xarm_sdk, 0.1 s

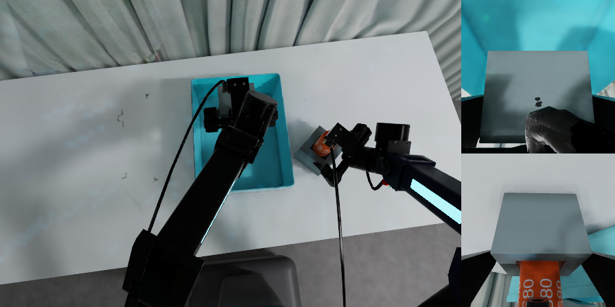R 432 -238 72, 43 43 -80, -70 71 1, 96. L 544 -2 145, 68 2 -73, -1 100 1, 93. Camera 245 42 827, 26 -2 -96, -9 -100 0
right.set_servo_cartesian([432.1, -237.6, 71.6, 179.6, 37.1, -135.5])
right.set_gripper_position(846)
left.set_servo_cartesian([544.3, -2.1, 144.8, 179.0, 42.7, 179.8])
left.set_gripper_position(822)

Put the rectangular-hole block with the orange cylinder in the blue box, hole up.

right.set_servo_cartesian([432.0, -237.5, 71.5, 179.6, 37.1, -135.4])
right.set_gripper_position(850)
left.set_servo_cartesian([557.3, -5.0, 125.3, 179.9, 52.9, 178.2])
left.set_gripper_position(459)
